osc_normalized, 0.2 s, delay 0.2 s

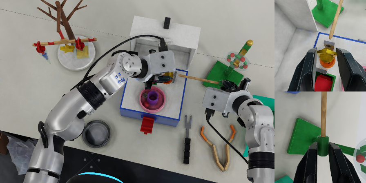R 394 -232 133, 67 30 -68, 72 -3 69, 13. L 398 -80 147, 29 -69 -66, -95 -27 -14, 26. Camera 74 -52 946, 30 6 -95, 18 -98 0

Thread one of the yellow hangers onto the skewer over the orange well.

[-0.001, -0.001, -0.002, -0.001, 0.004, -0.001, 1.00, 0.002, 0.001, 0.002, 0.000, 0.000, 0.000, 1.00]
